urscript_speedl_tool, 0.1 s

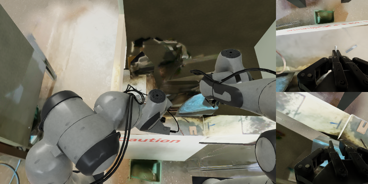R 386 955 402, 12 97 -20, -91 2 -42, 21. L 67 1069 340, -1 100 -1, -99 0 16, 5. Camera 1321, -1 90 44, 100 1 0

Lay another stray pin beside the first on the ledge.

speedl(in_tool([0.000, 0.000, 0.000, 0.00, 0.00, 0.00]), a=5) # right
rq_move(192) # right
speedl(in_tool([0.000, 0.000, 0.000, 0.00, 0.00, 0.00]), a=5) # left
rq_move(255) # left
